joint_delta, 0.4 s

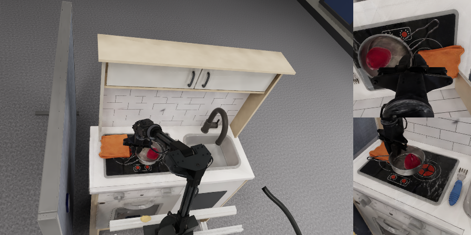R joints 15 13 22 -1 53 23, 307 89 134, 2 0 -100, 13 99 1, 7. Camera -208 243 943, 61 -31 -73, -18 -95 25

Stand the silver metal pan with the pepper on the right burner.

R441547460505499353493
